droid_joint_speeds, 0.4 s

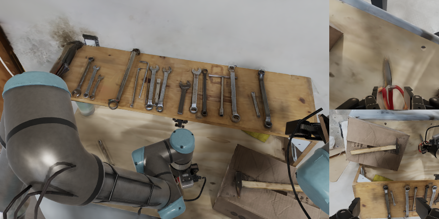R joints 45 -126 111 -94 -71 -41, 371 -364 554, 45 2 -89, 1 100 2, 87. L joints 33 -57 115 -148 -90 -81, 405 -73 74, 0 0 -100, -42 91 0, 47. Camera -7 -104 1085, 58 12 -80, 21 -98 0

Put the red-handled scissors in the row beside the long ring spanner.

[0.00, 0.00, 0.00, 0.00, 0.00, 0.00, 0.00, -0.02, 0.20, 0.00, -0.21, 0.00, -0.02, 0.47]
